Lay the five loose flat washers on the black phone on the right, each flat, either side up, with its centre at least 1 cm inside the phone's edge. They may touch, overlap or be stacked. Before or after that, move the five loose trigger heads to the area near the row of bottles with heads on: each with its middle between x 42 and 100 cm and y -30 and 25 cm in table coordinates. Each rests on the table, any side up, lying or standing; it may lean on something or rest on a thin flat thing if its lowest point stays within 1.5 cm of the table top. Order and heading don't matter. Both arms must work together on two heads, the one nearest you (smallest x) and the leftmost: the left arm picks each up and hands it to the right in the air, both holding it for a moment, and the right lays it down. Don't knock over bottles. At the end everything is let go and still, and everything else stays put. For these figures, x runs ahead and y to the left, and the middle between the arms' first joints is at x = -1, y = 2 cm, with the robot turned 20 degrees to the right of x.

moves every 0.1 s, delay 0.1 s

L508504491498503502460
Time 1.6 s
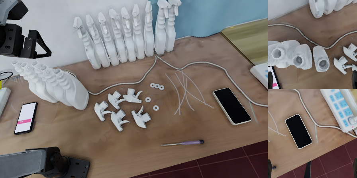C558 R597566295510589544598500479098 L421565328506589546598502482098

L515508483496506503460
L528520479492511504465
L537526478491514505483
L545538481488518507493
L548546484486520509500
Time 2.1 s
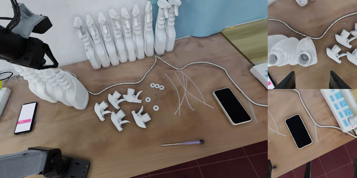C558 R597566295510589544598500479098 L432574322509594533594502466043

L544554488486523512500
L539561492486526514500
L529567496485527515500
L523569499486528514500
L517564501487526512500
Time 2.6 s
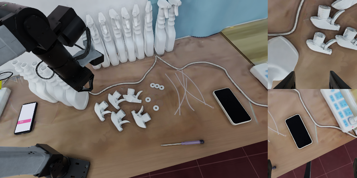C558 R597566295510589544598500479098 L450599317502600509576504435043

L514557500489523509500
L510544500492517505500
L507536498494512502500
L503522499497506500500
L501512500499502499500
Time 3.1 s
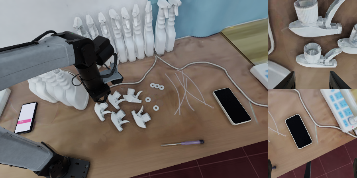C558 R597566295510589544598500479098 L455620317493600495559500419043

L501505500
L501504500499500500500
L501503500
L501502500
hold
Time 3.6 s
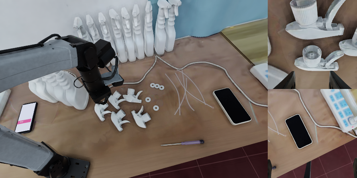C558 R597566295510589544598500479098 L455623317493600495558500419043

hold
hold
hold
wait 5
L499509501501501500500
L497518501501502500500
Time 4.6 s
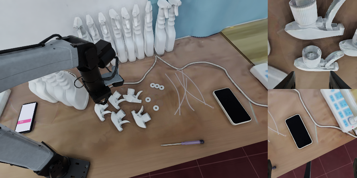C558 R597566295510589544598500479098 L455623317493600495558500419043

L494527498
L492531496498502501500
L493527496498502501500
L494522496
L496513498
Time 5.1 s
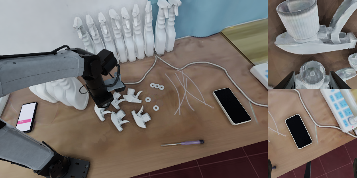C558 R597566295510589544598500479098 L455633317493600496556500417043

L498506499500500500500
L497504498
L497504497499500501500
L497503497
L498501499
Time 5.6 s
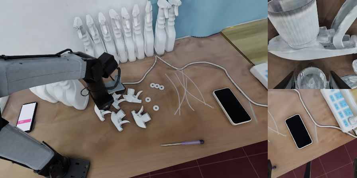C558 R597566295510589544598500479098 L454636317493600495556500417043

L498501499
L498500499
L498500499
L498500499
L498500499
L498500499
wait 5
R500500500500500500460 L499500500500500500476
R500500500500500500460 L499500500500500500476
R500500500500500500479 L499500500500500500488
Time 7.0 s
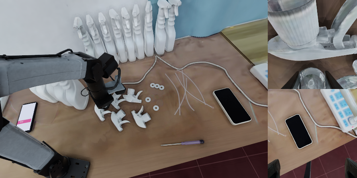C558 R597566295510589544598500479069 L454636317493600495556500417030

L499500500500499500489
L499500500500499500489
L499501500500499500489
L499501500
R489499501503502499500 L500480502502499499490
R479497501506504499500 L502460505504499498490
R461500507511506502500 L511440511503488491490
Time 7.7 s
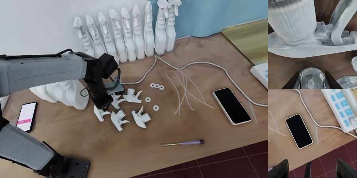C558 R595567295510589545598500480057 L453635315491599492556498417030

R451501511514510506500 L521426520505477484490
R441507515514513512500 L529440519498463481490
R438512518514515516500 L534459515491453481490
R435518521512517519500 L538473513485448481490
R435521523509517521500 L539482511480445481490
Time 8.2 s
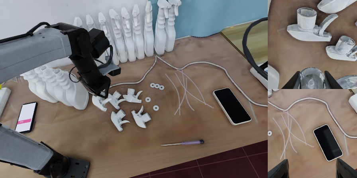C558 R569571304502580560597512481057 L459615319509599487579485440030

R436520523508517523500 L540483512476445482490
R436521523508516525500 L541481513474445482490
R434522522506515527500 L542479515471447483490
R434521521504513528500 L541478514468448483490
R429521519501509531500 L541478515464450484490
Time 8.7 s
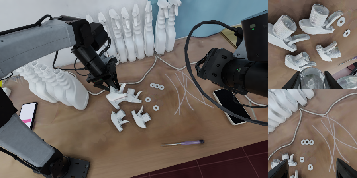C558 R538578315485568572586545476057 L472612322540588474592461508030

R424523516497504533500 L540477514461452485490
R433525513495503529500 L541476513457456486490
R442527510494502523500 L541475511454459486490
R460521511497505515500 L539477507454464488490
R472513513500506509500 L535480502455470490490
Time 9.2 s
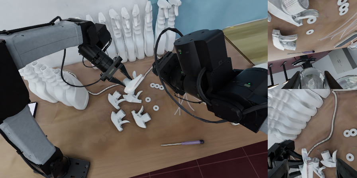C558 R510587323465558574564572474057 L485609326568566467564470571030

R485508510501505504500 L528482500460477492490
R492505507501504502500 L523486499465482494490
R498504504500502501500 L516487500475488495490
R500506502499501500500 L511487500482492496490
R500506501 L507495498489495498490
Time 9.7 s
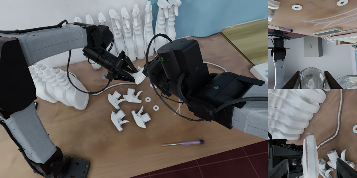C558 R505591326464557574560575472057 L492605328581548466540497592030

R500505501 L504503499493498500490
R500504501 L502504497495499500490
R500504501 L502503497496499500490
R500504501 L503501497496500500490
R500504501 L503500498497500500490
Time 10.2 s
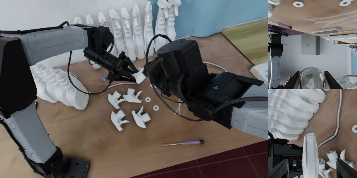C558 R505592326464557574560575472057 L493605328582546466538502593030

R500503501 L503499499
R500503501 L503499500
R499503500 L503499500
R499502500 L503499500
R500502501 L503499499
L504499499
L504499499
R499502500 L503499499
R499502500 L503499499
L503499499
L503499500
L503499500
R492500504502501501500 L503499500
R483498506503502502500 L504499499
R478502507503502501500 L504499499
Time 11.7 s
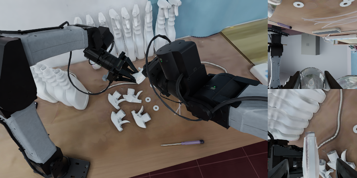C558 R504593327464557574560575471057 L493606328582546465538502593030

R475501508504501502500 L503498500
R478495510505501502500 L503498500
R481492509505500502500 L503498500
R487491507504500502500 L503498500
R492491505503499502500 L503498500
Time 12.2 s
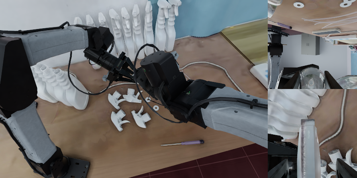C558 R497600328464557574560575472057 L493606328582546465538503593030

R496493503501499501500 L503498500
R498497502 L503497500
R498497502 L503497500
R498497501 L503497500
R498498500 L503496500
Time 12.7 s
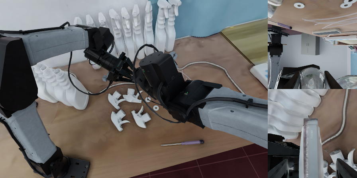C558 R496600328464556575560575473057 L493606328582546465537504593030

R498498500 L503496500
R497498500 L503496500
R497498500 L503496500
R498498500 L503496500
R498498500 L503496500
R498498501 L503496500
R499498501 L503496500
R499498501 L502497500
R498498500
R498498500
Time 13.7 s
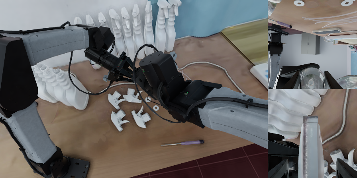C558 R496600328464556575560575473057 L493605328582545465538504593030

R498498500
R499498501500499499460
R499498501500499499460
R498498501500499500480
R498498500500499500489
R498498500500499499489
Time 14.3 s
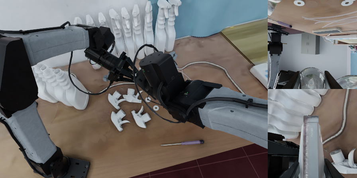C558 R496600328464556575560576473028 L493605328582545465538504593030

R498498500500499499489
R499498501
R499498501
R499498501
R498498501
R498498501
R498498501
R499498501
R499498501
R498498501
R498498501
R499498501
R499498501
R498498501
R498498501
R499498501
R499498501 L500500501500500499514
R498498501 L500500500500500499514
R498497501 L500500500500500500510
R498494501 L499502499
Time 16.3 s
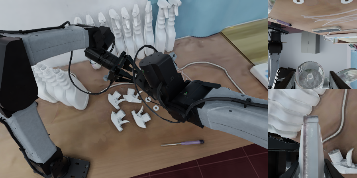C558 R496601328464557574560575472028 L494605328582544465538504593042

R498492502 L498503500
R498492502 L498503500
R507478503503497500490 L486496508502499502500
R516464504504495498490 L473489515503499503500
R524473519505490488490 L458485519509502503500
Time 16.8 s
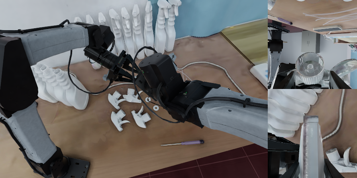C558 R497603327465560572563572471028 L493602327582544464538506592043

R527478537508485480490 L445488523515505503500
R528490549508478471490 L449500508529516505500
R527508552505473464490 L457508493542526506500
R528519553503468461490 L468513483550534508500
R528517555503464462490 L472510478553538509500
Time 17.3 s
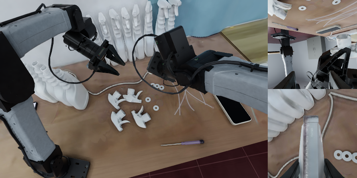C558 R510605342473571565587547485028 L478596331577554466549486586043

R528517557503462466490 L471510477553539510500
R527520557502460468490 L469514477549539513500
R519527547503466476490 L466516478546539515500
R511531537505472483490 L464516480545539517500
R503534516503482489490 L464516480545540519500
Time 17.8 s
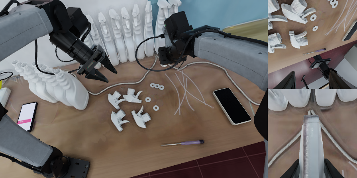C558 R523620363482583552597507522028 L470596324559578479579449534043

R499533505502490493490 L463515480544539520500
R499521500501495497490 L462515481543539523500
R500517497499498498490 L461515482541538525500
R500511498 L463515485537535526500
R500506499 L464514487533531526500
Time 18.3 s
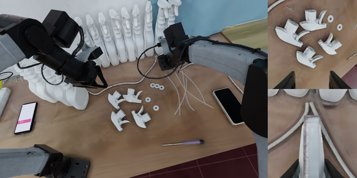C558 R523630365482584551595500533028 L461597316540592507587465466043

R500504499 L468514491526524524500
R500504499 L471513493521519522500
R500503499 L476512497514513518500
R500504499 L480512499509508514500
R500503499 L485514501503503510500
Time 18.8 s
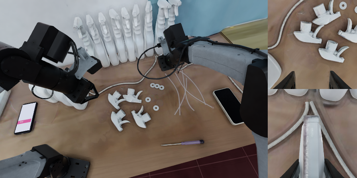C558 R523631365482584551594500533028 L455598311528593525577494436043

R500503499 L489518501499500507500
R500502499 L490516500498499506500
R500503499 L490516500498499506500
R500502499 L490515500499499506500
R500502499 L489514500499499506500
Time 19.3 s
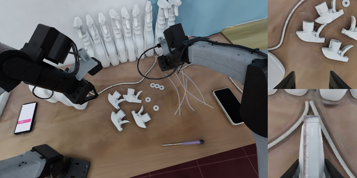C558 R523631365482584551594500533028 L454599312526593526576497435043

R500502499 L489514500499499506500
R500502499 L489514500499499506500
R500502499 L490514500499499506500
L490514500499499506500
L492510500499499505500
L492509501500499505500
L492508501500499505500
L492508501500499504500
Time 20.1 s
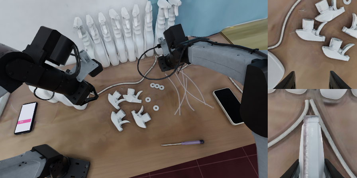C558 R523632365482584551594500533028 L454600311525594525576497435043

L493508501500499504500
L493508500499500504500
L493508500499500504500
L493508500500500504500
L493508500500499504500
L493508500500499504500
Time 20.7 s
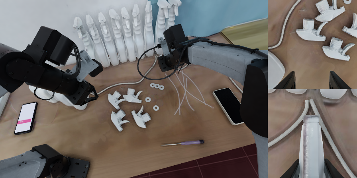C558 R523632365482584551594500533028 L454600311525594525575497434043

L493508500500499504500
R501500500500500500528 L503507500499501506500
R500500500500500500528 L513505499498503508500
R500474502503500501517 L532510496495507510500
R499448504505499501500 L545510494493509510500
R515432494502496495500 L556514492492511512500
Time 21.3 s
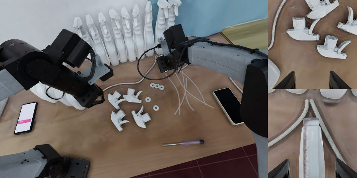C558 R524632364483585549594500533055 L461604309520597517569499428043

R529414490503492490500 L561517491492512513500
R543423471498483485500 L565518491494512514500
R556441457493476482500 L566518491495513515500
R559458447489469483500 L559519493497512514500
R557469442485465485500 L552520495499512512500
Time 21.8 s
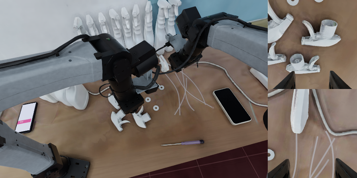C558 R538617348492595530586491550055 L489613303502600500550498413043

R551476445485465489500 L537521499501508507500
R545477452487467493500 L528522502502505503500
R536478462491472496500 L510517503501501502500
R530479469493477498500 L500513504500499502500
R519482481497483499500 L496509503
